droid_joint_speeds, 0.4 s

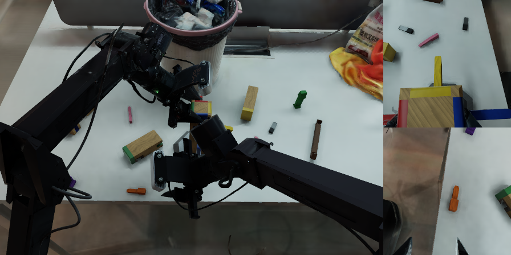R joints 42 104 74 -24 -31 -48, 273 72 102, -2 70 -71, 99 14 10, 36. L joints -24 128 127 -66 39 59, 429 11 185, 2 -71 -71, -100 -2 0, 48. Camera -2 12 716, 58 2 -81, 6 -100 2

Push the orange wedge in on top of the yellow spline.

[0.02, 0.19, 0.08, 0.14, 0.03, 0.25, 0.58, 0.00, 0.00, 0.00, 0.00, 0.00, 0.00, 0.62]
